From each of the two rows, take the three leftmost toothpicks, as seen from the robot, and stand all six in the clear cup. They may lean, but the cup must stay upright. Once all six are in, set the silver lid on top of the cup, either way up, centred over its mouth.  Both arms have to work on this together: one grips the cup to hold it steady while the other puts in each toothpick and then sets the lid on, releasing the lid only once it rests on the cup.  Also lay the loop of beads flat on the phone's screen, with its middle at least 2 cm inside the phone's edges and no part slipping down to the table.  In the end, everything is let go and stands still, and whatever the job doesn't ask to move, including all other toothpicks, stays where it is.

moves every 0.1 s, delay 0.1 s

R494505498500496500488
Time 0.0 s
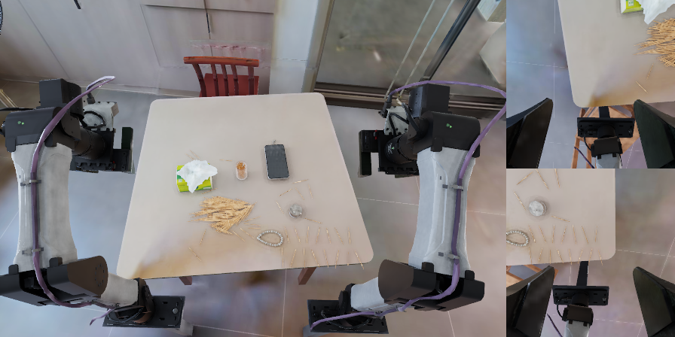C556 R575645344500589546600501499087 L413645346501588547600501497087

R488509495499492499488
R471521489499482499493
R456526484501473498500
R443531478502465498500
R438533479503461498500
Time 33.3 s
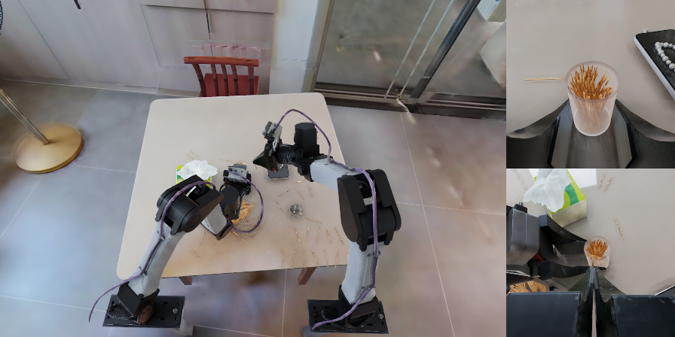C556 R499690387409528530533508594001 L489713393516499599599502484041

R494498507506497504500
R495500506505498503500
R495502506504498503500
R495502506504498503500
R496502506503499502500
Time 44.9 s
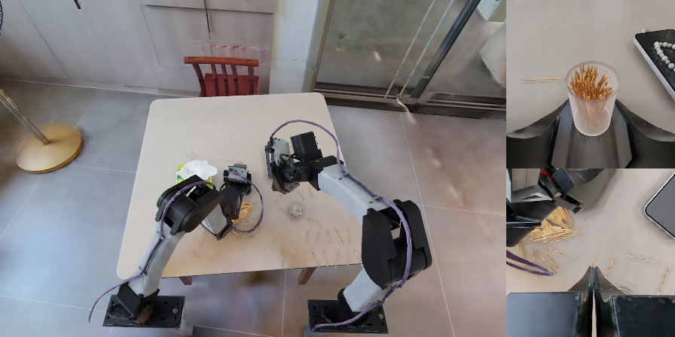C556 R513693365440571537568521570001 L489713393516499599599502484041

R452465553534471530500
R447462552533474528500
R443455554534477527500
R447451548531482522500
R452454539526486517500
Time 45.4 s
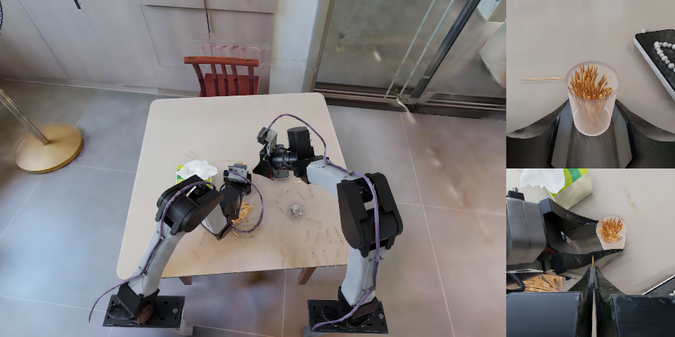C556 R497695383414541532542517589001 L489713393516499599599502484041

R462459525520490513500
R472465518516493510500
R484470512512495508500
R490472511510497506500
R493472509509497505500
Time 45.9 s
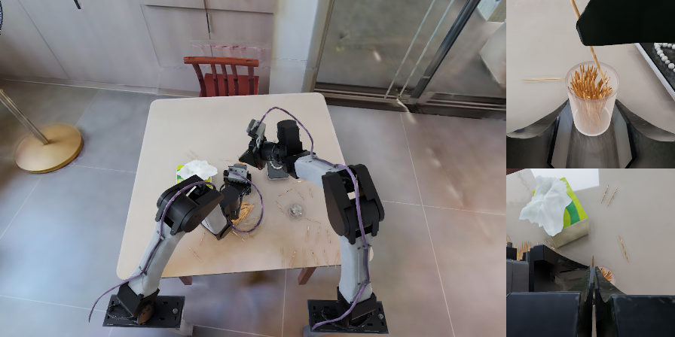C556 R487692390409528529532509594001 L489713393516499599599502484041

R494473508509498505500
R494474508509498505500
R494475508508498504500
R495478506507498504500
R496483504505498503500
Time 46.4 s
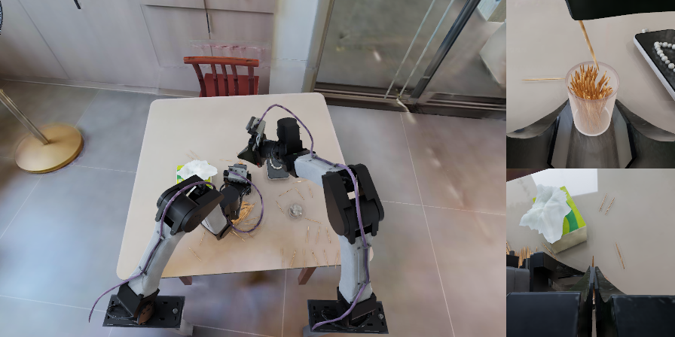C556 R486688392408525529531505595001 L489713393516499599599502484041

R499493501503499501500
R500497500
hold
R500498500
hold
R501498500
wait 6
R502505500
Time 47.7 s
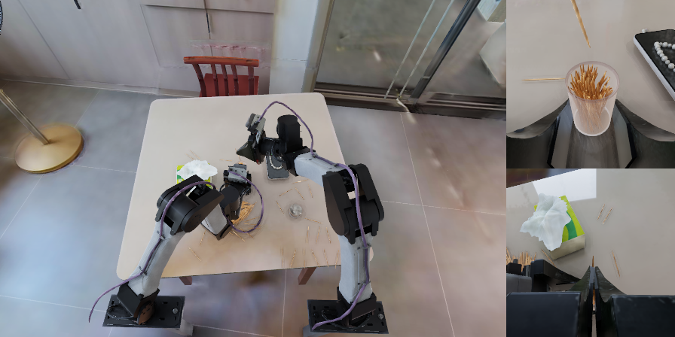C556 R485685392407522529530503595001 L489713393516499599599502484041

R503511499
R505522499
R508534498
R510544496
R512550496497500499500
